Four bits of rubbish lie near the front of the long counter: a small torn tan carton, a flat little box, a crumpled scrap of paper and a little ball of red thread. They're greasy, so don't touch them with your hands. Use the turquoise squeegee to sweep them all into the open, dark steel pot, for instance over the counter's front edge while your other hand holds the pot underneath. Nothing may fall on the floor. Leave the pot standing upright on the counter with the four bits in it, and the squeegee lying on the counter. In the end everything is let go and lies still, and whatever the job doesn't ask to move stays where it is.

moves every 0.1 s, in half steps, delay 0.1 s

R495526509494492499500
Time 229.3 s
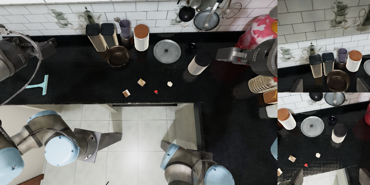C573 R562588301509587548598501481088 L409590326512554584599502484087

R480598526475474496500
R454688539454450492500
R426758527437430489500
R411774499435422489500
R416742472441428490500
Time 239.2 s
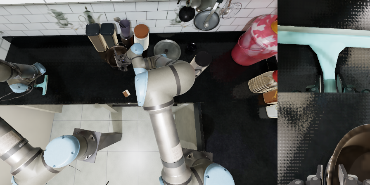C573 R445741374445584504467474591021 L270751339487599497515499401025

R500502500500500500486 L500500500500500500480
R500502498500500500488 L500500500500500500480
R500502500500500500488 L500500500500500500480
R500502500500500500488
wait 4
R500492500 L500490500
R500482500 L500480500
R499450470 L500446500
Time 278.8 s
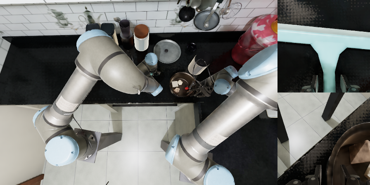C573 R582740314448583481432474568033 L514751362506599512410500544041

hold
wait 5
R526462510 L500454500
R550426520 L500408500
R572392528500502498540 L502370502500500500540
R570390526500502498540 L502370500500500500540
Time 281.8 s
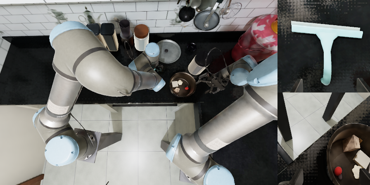C573 R594721319449583480432474568087 L514727363506599512410500544087

hold
hold
hold
hold
hold
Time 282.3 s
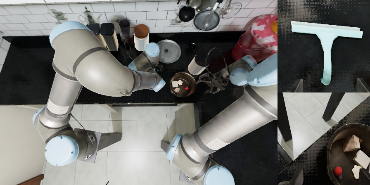C573 R594721319449583480432474568087 L514727363506599512410500544087

done
